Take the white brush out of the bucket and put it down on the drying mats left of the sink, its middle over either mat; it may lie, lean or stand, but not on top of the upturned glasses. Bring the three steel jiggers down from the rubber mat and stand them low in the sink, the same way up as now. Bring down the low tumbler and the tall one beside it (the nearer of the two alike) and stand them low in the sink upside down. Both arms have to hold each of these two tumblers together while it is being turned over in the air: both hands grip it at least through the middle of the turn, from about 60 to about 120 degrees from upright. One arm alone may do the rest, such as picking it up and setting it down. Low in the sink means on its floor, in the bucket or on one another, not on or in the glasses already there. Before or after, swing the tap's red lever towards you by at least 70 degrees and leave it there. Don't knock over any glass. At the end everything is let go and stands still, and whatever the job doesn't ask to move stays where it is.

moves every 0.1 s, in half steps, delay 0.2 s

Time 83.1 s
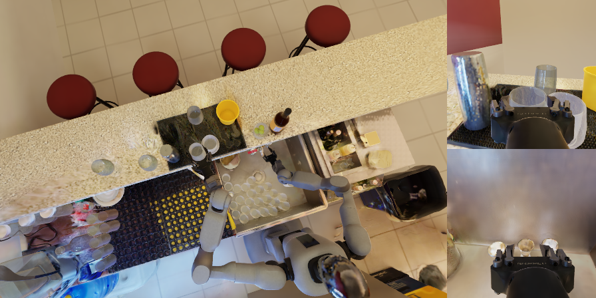C580 R576953334467558575592501540055e675859259 L461806308456526586589500546074e474808157

R505472498 L498492499
R502468501498502499500 L498488499e500486500
R504476500497502497500 L500486500e500484500
R502478501 L500484500
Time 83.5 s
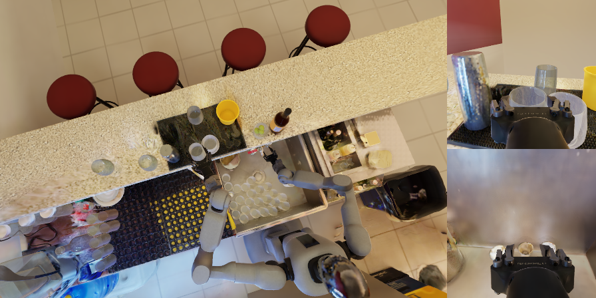C580 R577948333468560574592501539055e677856260 L461806307456526586589500546074e474808157

R502478501498502499500e511498500 L500482500
R504484500e510502497 L502482501
R504464495494504498500 L506468490
R507442492491506494500 L510452480
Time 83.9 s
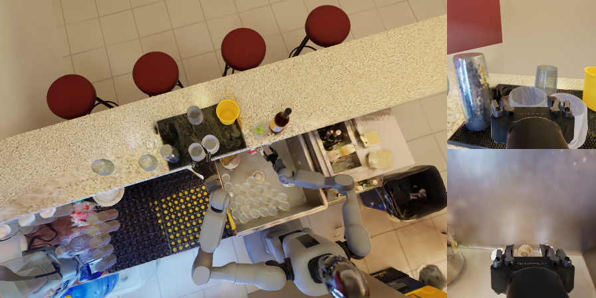C580 R577944333470561573593501538055e678855261 L461805307456527586589500546074e474806156

R497446501 L509456484
R497476503 L503476493
R507502499 L501492498
R507504499 L500492500
